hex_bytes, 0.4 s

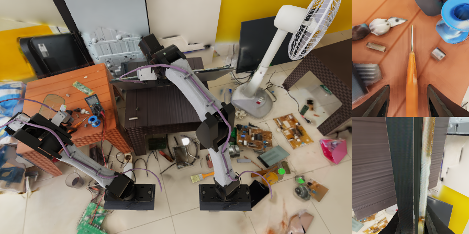R -67 582 561, -6 82 57, -10 -57 81, 18. L -537 813 448, 43 73 53, 78 0 -62, 41. Camera 828, -2 85 52, 100 3 0

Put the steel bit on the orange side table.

8017FD7FC800800800EE7AE0B867F86F66DC96286A
